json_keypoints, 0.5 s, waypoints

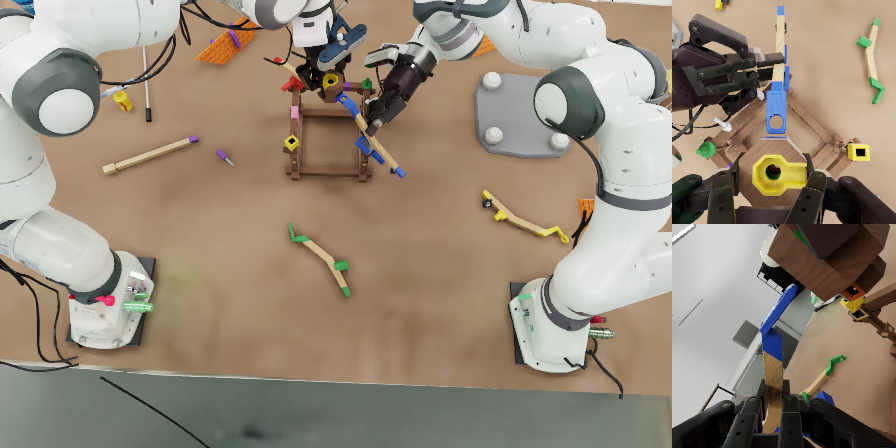R 345 -66 211, -85 51 -15, 42 46 -79, 17. L 425 27 262, -18 -20 -96, -73 69 0, 57. Camera -262 -6 1205, 35 0 -94, 5 -100 2
{"right": {"points": [446.6, -126.9, 229.6, 337.3, -74.3, 225.8, 352.6, -57.5, 196.8]}, "left": {"points": [446.5, 50.5, 377.4, 397.1, 53.2, 261.5, 452.7, 0.6, 261.9]}}

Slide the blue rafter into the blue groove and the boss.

{"right": {"points": [456.7, -116.8, 228.7, 350.7, -60.6, 218.7, 359.0, -51.4, 202.8]}, "left": {"points": [447.5, 50.0, 377.2, 412.2, 39.1, 261.5, 439.0, 13.7, 261.6]}}
